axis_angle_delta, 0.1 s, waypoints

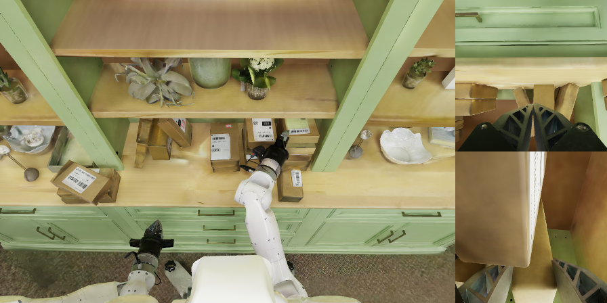R 614 -220 226, 87 -48 -12, 14 0 99, 38. L 347 266 72, 91 -2 -40, 2 100 1, 0. Camera -3 3 1085, 54 0 -84, -1 -100 -1

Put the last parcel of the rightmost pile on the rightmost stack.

right position: 0.0 -0.1 0.1; rotation: 0.65 0.76 0.00 3.2; gripper: 5.7
left position: 0.1 0.0 0.1
